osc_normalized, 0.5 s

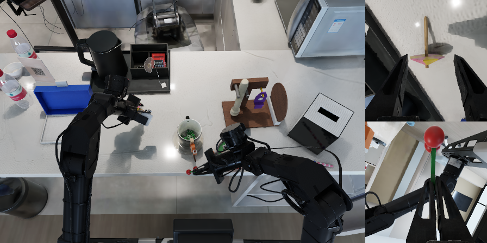R 260 -12 112, -12 83 -54, -82 -39 -42, 4. L 510 205 69, 40 -30 -87, -74 46 -50, 49. Camera 2 28 918, 48 1 -88, 1 -100 0

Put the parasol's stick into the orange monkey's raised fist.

[0.054, -0.036, -0.070, -0.043, 0.245, -0.239, 0.97, -0.001, -0.003, 0.000, 0.000, 0.000, 0.000, 0.02]
